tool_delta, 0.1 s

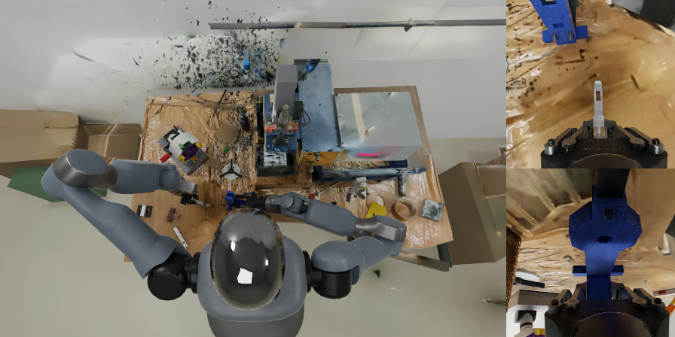R -108 1253 325, -85 49 19, -22 0 -98, 34. L -270 1255 323, 19 98 -6, -32 0 -95, 16. Camera 1283, -1 93 36, 100 1 0

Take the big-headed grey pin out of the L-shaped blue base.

R500500500500500500484 L500501505500500500484
